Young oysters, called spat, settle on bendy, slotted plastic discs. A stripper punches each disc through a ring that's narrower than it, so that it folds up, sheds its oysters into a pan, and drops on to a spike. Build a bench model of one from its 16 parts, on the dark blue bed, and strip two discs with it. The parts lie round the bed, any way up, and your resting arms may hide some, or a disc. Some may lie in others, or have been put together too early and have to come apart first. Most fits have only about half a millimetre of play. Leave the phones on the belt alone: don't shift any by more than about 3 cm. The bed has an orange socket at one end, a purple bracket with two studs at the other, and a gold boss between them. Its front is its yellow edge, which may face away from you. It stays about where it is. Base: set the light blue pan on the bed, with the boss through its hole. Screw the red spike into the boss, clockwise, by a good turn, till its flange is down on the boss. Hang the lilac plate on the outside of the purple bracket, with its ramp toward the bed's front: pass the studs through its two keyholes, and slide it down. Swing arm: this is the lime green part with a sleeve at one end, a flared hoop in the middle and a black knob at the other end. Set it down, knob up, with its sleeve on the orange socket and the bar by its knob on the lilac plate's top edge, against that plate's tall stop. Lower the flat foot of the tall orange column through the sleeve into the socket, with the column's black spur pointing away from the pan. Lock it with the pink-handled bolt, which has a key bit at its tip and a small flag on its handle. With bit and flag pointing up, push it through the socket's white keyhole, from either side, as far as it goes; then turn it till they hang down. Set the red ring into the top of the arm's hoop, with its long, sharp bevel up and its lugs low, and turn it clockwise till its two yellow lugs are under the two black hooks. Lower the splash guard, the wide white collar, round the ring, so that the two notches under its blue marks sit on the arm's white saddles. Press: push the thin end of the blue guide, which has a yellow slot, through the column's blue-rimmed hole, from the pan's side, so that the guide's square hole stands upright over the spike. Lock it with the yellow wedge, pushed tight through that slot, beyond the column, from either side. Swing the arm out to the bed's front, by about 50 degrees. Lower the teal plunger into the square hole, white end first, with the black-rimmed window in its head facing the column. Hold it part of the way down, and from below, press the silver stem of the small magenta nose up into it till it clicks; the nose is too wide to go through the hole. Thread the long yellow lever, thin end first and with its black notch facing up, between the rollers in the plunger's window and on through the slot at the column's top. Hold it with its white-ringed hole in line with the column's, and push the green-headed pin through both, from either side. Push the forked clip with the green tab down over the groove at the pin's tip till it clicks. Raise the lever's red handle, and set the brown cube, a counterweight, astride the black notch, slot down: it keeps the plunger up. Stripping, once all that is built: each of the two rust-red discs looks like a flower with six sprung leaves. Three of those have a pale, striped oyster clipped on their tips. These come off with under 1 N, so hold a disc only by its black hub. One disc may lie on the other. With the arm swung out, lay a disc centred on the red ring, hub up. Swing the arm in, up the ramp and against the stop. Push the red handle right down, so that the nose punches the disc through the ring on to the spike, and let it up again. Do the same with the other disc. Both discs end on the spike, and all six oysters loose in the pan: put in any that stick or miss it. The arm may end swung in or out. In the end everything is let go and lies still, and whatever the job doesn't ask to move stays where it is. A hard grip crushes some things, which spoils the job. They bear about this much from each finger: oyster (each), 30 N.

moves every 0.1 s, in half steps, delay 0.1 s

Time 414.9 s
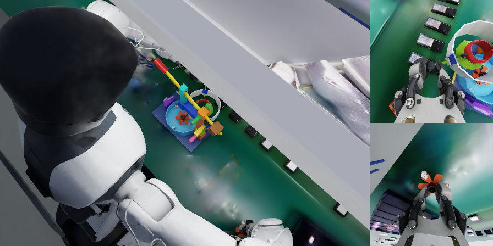C569 R560768233487599498491500600021e536634222 L530755397571561463456497410020e441656395

L511502500500504500490
L511500500500506500490
L513500501
L510502501500504500490
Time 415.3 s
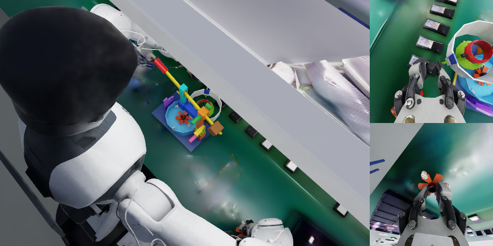C569 R560768233487599498491500600021e536634222 L532755396569561461453497412020e442658394

L506500500
L503500503
hold
hold
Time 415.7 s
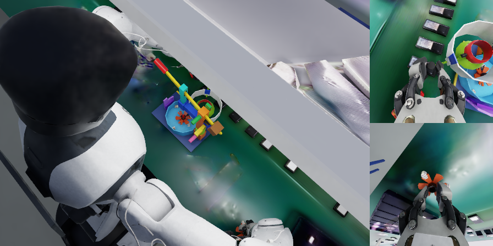C569 R560768233487599498491500600021e536633223 L532756396569561460452497413020e442659394

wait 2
R502488527499484501490 L501500501500498500516
R502478554496468504490 L501500501500498500516
R503482547497476503490 L500500500500500500513
R500486547497476503490 L478482509
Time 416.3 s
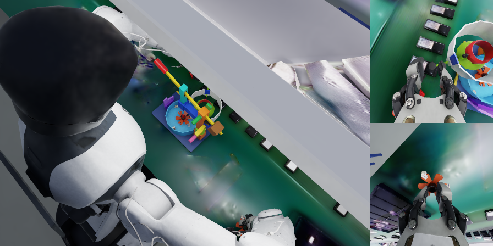C569 R561765240486599495477501597021e537632226 L533756397569561461452497412035e441658394

R499486557496468504490 L457464523
R503488549497476503490 L468468522
R501492540497480503490 L464476521501494499507
R501492542494476503490 L447478522500490500507
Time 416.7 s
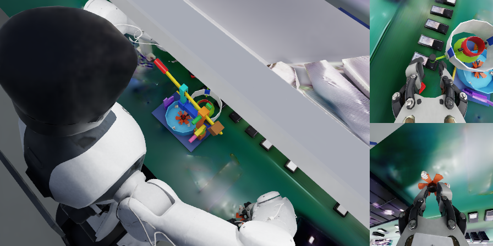C569 R560763249484598490460503592021e539631232 L526750400570560461453498412037e437651397

R505492551496474502490 L440474529500488503500
R503492549496474502490 L443472526501490501500
R502492551496472502490 L440472526500488500500
R503492552496474502490 L441474527499488501500
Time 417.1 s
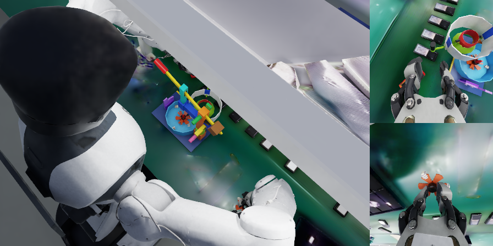C569 R561761259486598484443505582021e541631240 L514745407572561468461498408042e431642400

R502492559494470503490 L467484515499494501500
R504492566493464502490 L492494503
R502496548496476502490
R502496548496476502490
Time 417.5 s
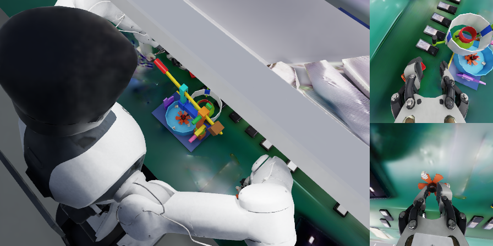C569 R561759271488597478428506569021e542630251 L509743409573561469463497407042e427639401

R503494558494468500490
R503494549497476500490
R502496548494476500490
R503494561493468499490
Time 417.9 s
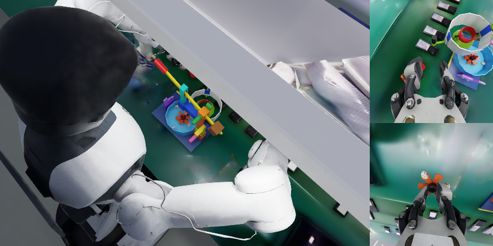C569 R562758280492596472416508554021e542631261 L509743409573561469463497407042e427639401

R503496552497476500490
R502498548497476500490
R503496558493468499490
R502496551496476499490
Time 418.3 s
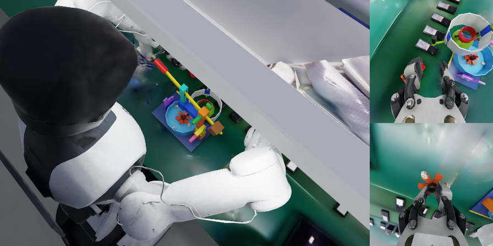C569 R562756292498595468407510535021e540632271 L509743409573561469463497407042e427639401

R503498549496476499490
R503496561493468499490
R500496552496476499490
R503498549497476497490
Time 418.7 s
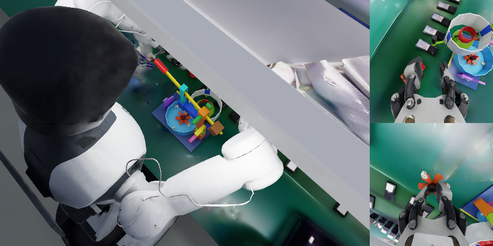C569 R563755302505594465402512518021e537633281 L509743409573561469463497407042e427639401

R505498559494468497490
R500498552499476499490
R500500550497476497490
R503498561494468497490
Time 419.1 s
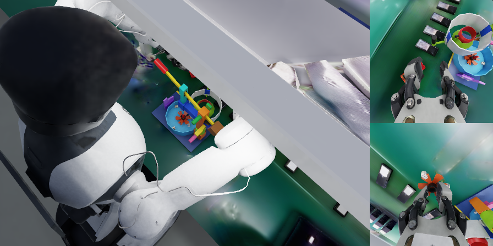C569 R564755311513592464401513499021e534635288 L509743409573561469463497407042e427639401

R500500552497476497490
R493494548496478499490
R486488558493470499490
R488490551496476499490
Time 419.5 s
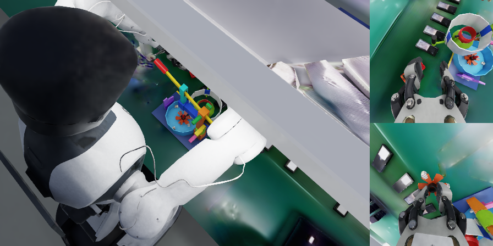C569 R563753323521591464403514478021e530636295 L509743409573561469463497407042e427639401

R482486546496478499490
R476478552493474499490
R475480553496476499490
R479478552496476499490
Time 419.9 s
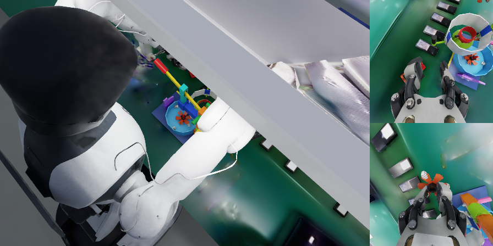C569 R558750332528589464409513462021e525637301 L509743409573561469463497407042e427639401

R475472556493472499490
R475472556496476499490
R472476553499476501490
R469476556499474501490
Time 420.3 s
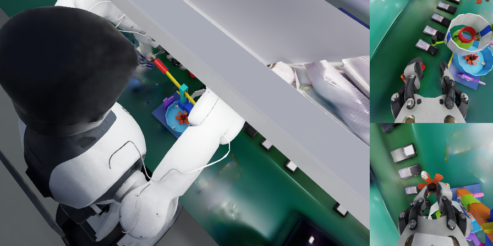C569 R553745342534588466417511445021e519636306 L509743408573561469463497407042e427639401

R465476561500474503490
R457484558503476508490
R451490555507480512490
R451494550508482515490
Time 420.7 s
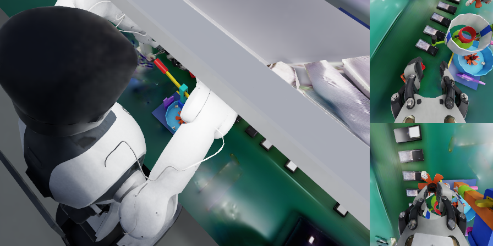C569 R544742353534590473427507432021e516635308 L509743408573561469463497407042e427639401

R448502544509486520490
R443510540512490522490
R450512530511492521490
R458510521509496520490
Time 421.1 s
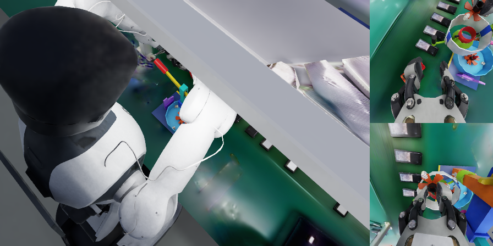C569 R534743361523596482433502426021e516636308 L509743408573561469463497407042e427639401

R464510515509498517490
R469510512508500515490
R475508509505500513490
R479506508505500510490
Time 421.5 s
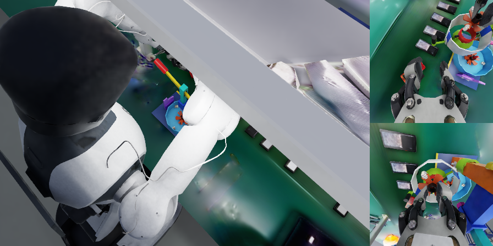C569 R527744364512598487433499425021e517636307 L509743408573561469463497407042e427639401

R483504509506500508490
R490502505503500506490
R496506502
R499510501
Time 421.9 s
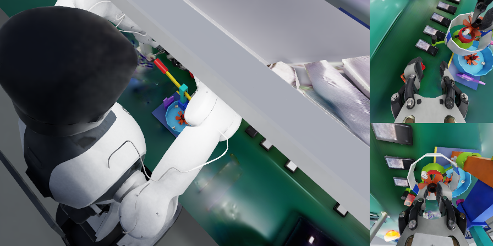C569 R525745365509599489434498425021e518637307 L509743408573561469463497407042e427639401

R500512503
R501512501
R500512500e492502506
R500508500e492500506
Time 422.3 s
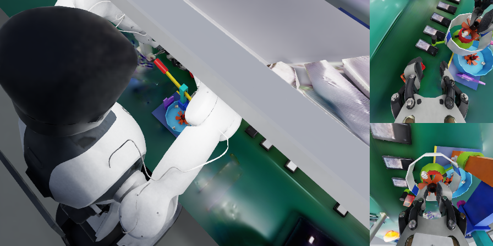C569 R525747365508599489434497425021e518638307 L509743408573561469463497407042e427639401

hold
hold
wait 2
R501504501
R499510501
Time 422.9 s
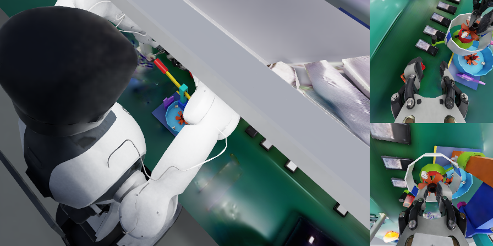C569 R525748365508599489434498425021e518638308 L509743408573561469463497407042e427639401

R497512500
R496512499
R496512499501498499490
R496512499
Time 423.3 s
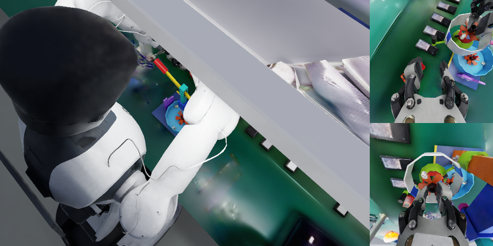C569 R525750365509599490434499425021e517639308 L509743408573561469463497407042e427639401

R496508496
R500506497
R500504497
hold
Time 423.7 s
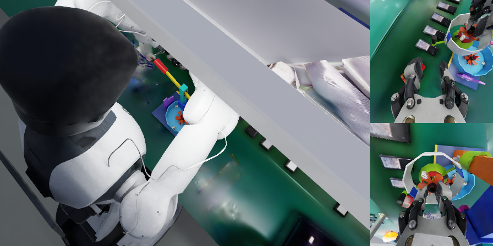C569 R524751365509599490434499425021e517639308 L509743408573561469463497407042e427639401

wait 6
R499502499
hold
R499502499500500500514
R499502499500500500510
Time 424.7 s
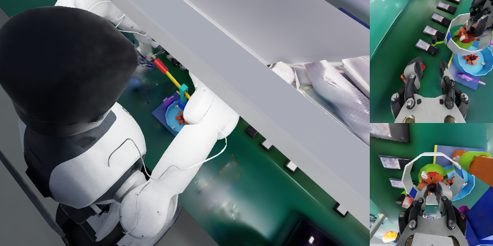C569 R524751365509599490434499425022e517639308 L509743408573561469463497407042e427639401

R499502499500500500508
hold
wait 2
R497482503
R496464504
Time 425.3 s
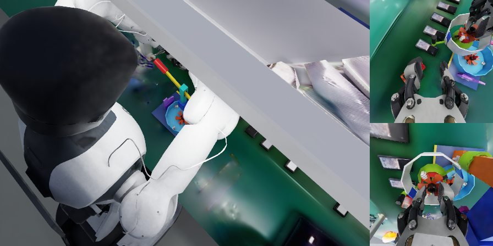C569 R524751364509599490434498425030e517638308 L509743408573561469463497407042e427639401

R497454509
R499454507
R527468495494502489500
R557480483486502476500
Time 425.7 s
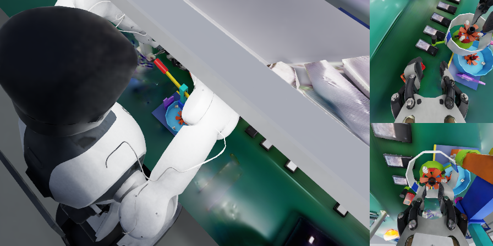C569 R525743365512599488433499425030e516635307 L509743408573561469463497407042e427639401

R543492486489500482500
R540492483491504480500
R556488473488506475500
R546488480491504480500
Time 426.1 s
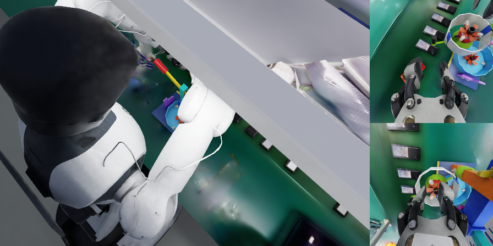C569 R536741360527594479432503427030e514634309 L509743408573561469463497407042e427639401

R543492475494510483500
R550494462492516482500
R548496460491514483500e514506494
R542506458497518489500e525508488
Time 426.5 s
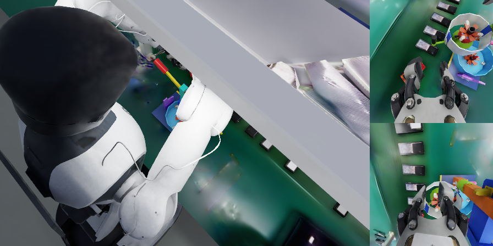C569 R546739353537588471427509433030e514635308 L509743408573561469463497407042e427639401

R537518449500524494500
R535518448498522496500
R532522448501522499500 L525506485
R529526445503526500500 L551512471
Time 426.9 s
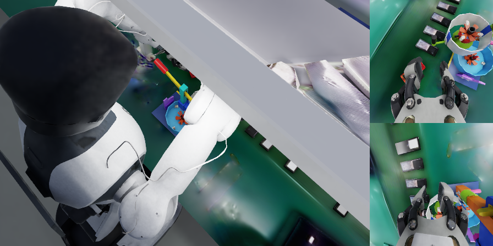C569 R553743344535588466417512446030e519636305 L511743408573562470464497407042e429639400

R525522450503524500500 L554512468
R524522451504524501500 L550520473
R525524447507526501500 L554530471
R522522453506522500500 L547530470
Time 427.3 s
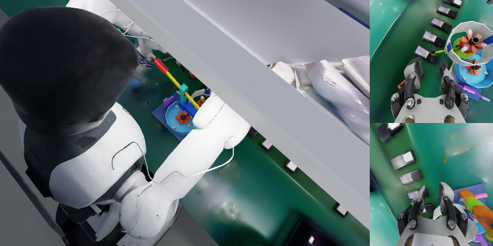C569 R559748333528589464408514462030e525636301 L522747402573561469463497407042e434643398

R522522450506524503500 L522516485
R526522445509530503500 L504504498
R521516454506524500500
R518506454503516500500
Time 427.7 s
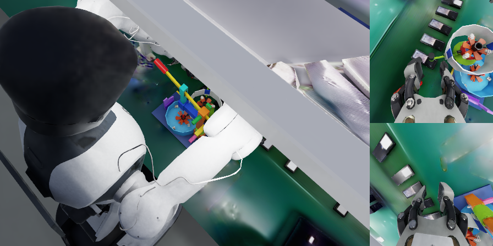C569 R563752323521591464403514480030e530636295 L525749400573561469463497407042e437646396

R525498447503514500500
R532496440503516500500
R519496465503510500500
R515496473503506500500
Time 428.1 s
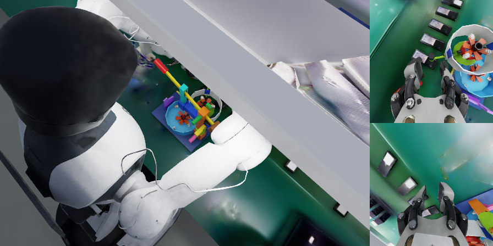C569 R568752313517591464402514489030e534635289 L525749400573561469463497407042e437646396

R515494473503506500500
R516494468501508499500
R513496477
R511496480501504499500
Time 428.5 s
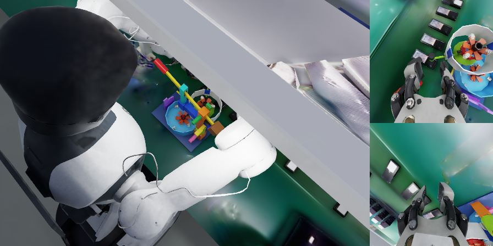C569 R570752308517592464401515493030e535633285 L525749400573561469463497407042e437646397

R509496484
R508496488
R507496490500502500500
R504496490
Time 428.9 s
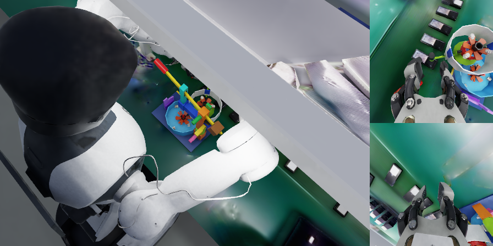C569 R572752305516592464401515495030e536632283 L525749400573561469463497407042e437646397

R504498490501504501500
R505498491
R505498494
R503496500
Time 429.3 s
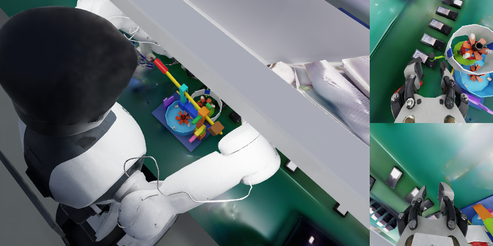C569 R572751303515592464401515496030e537632282 L525749400573561469463497407042e437647396

R501498501
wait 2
L518518492
L536534485
L539536476
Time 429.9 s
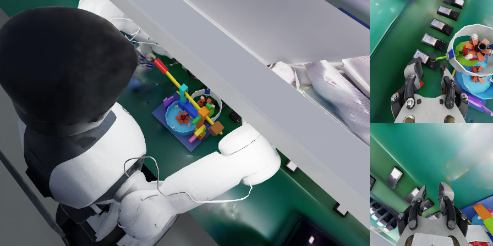C569 R572751303515592464401515496030e537632281 L529752399573562470464497407042e439649396

L530528479
L517514488499500499460
L507504493497500500460
L503500497500500500473
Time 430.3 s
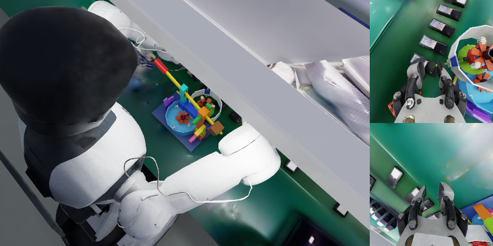C569 R573751303515592465401515496030e537632281 L532756397573561469463497407020e442655394

L503498500500500500482
L503498500500500500482
L503498500500500500482
L473500505500484500490
L444500510500470497490
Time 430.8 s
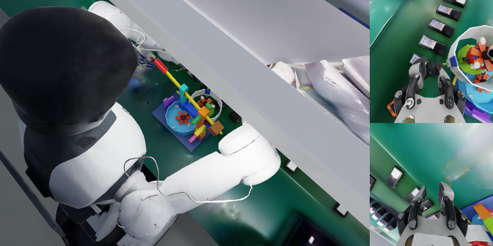C569 R573751303515592465401515496030e537632281 L531756397574561473467497405020e440653395

L451500506499480499490
L448500503499480501490
L435500502501472501490
L450500500500480503490
